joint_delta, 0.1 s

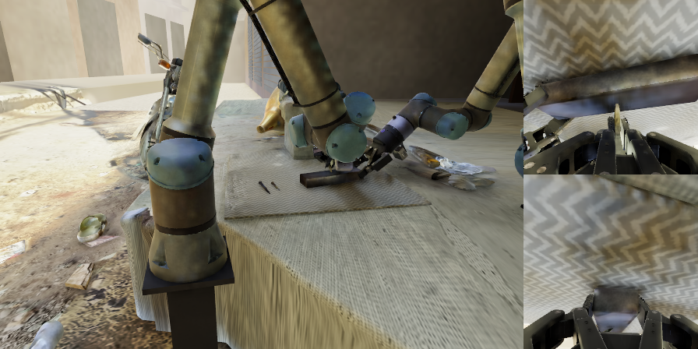R joints 104 -71 138 -168 -43 -75, 321 -49 47, -7 74 -67, -100 -9 0, 57. L joints 1 -74 135 -164 -42 -73, 337 36 78, 75 -13 -65, 17 98 0, 11. Camera -588 450 369, 93 -20 -31, -21 -98 0

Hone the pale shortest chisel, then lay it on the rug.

R500500500500500500460 L495490522490507495489
